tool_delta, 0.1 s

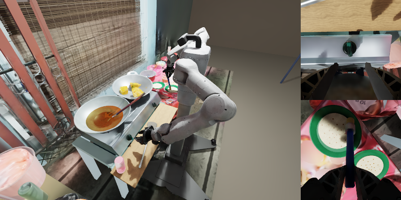R 200 760 1347, -4 99 13, -94 0 -34, 15. L -86 774 576, -72 58 38, -47 -1 -88, 56. Camera 1103, 0 62 78, 100 0 0

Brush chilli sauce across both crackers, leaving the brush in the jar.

R498500485500500500485 L500500500500500500499
